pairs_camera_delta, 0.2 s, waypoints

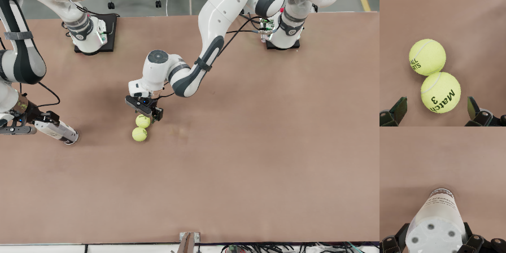R -577 -11 921, 2 33 95, -100 3 1, 75. L -208 -44 1052, -28 58 77, -86 -51 7, 85. Camera 1031, -2 -34 -94

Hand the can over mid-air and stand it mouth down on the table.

R: position x=+1 y=+6 z=+7 rotation rx=-0.3 ry=+0.1 rz=+0.1 grip=-40 | L: position x=-18 y=+23 z=+27 rotation rx=+0.0 ry=-0.7 rz=+0.9 grip=+1
